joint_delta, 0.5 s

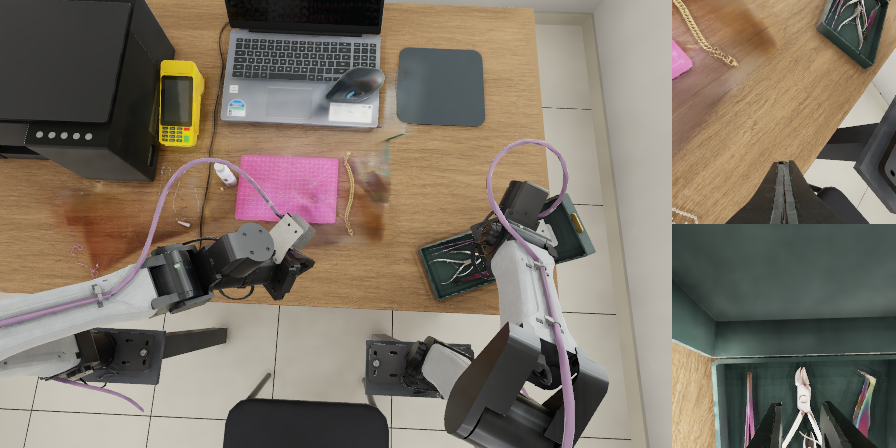R joints -23 84 40 -31 15 45, 230 -456 48, 12 -33 -94, -94 -33 0, 18. L joints -63 94 54 -6 9 -30, 174 -86 124, 17 -69 -70, -64 -62 45, 0. Camera 89 -142 808, 23 1 -97, 4 -100 0

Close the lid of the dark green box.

R480442692186430206535 L460642615560468441500
